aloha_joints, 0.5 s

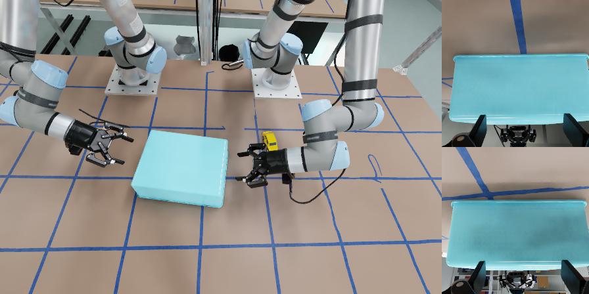R joints 60 -77 122 -105 -38 52, 497 -261 112, 11 83 -54, -99 14 0, 86. L joints -80 -116 -106 -74 36 -59, 551 115 111, -11 -83 -55, 99 -14 0, 88. Camera 814 19 706, -50 6 -87, 2 100 6
[-1.402, -2.021, -1.852, -1.288, 0.628, -1.032, 1.00, 1.052, -1.337, 2.138, -1.827, -0.655, 0.899, 0.98]

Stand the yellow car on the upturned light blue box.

[-1.400, -2.019, -1.849, -1.299, 0.631, -1.027, 1.00, 1.050, -1.340, 2.139, -1.832, -0.655, 0.897, 1.00]
